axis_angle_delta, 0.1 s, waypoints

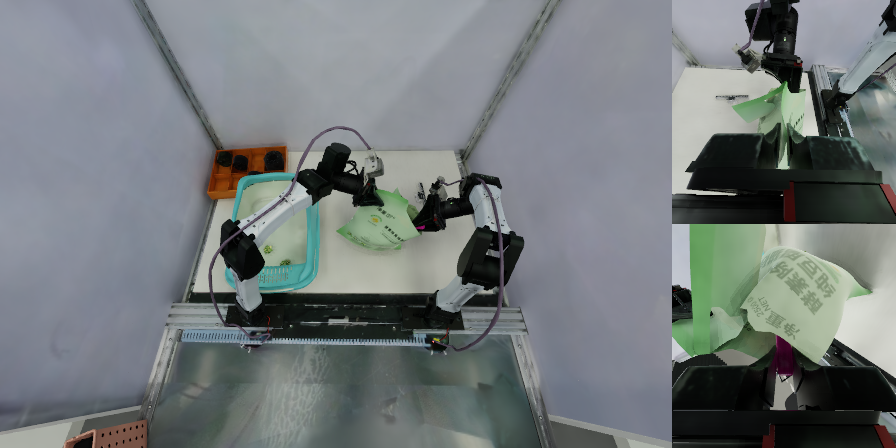R 253 -232 215, 9 84 -54, -14 -52 -84, 20. L 292 -117 300, -9 -95 -31, -99 6 10, 10. Camera -162 -7 970, 49 3 -87, 2 -100 -3

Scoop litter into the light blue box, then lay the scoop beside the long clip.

right position: -0.9 -1.4 3.4; rotation: 0.53 -0.49 -0.69 7.7; gripper: 0.0
left position: 1.3 3.3 -1.6; rotation: -0.98 0.19 -0.03 6.3; gripper: 0.0
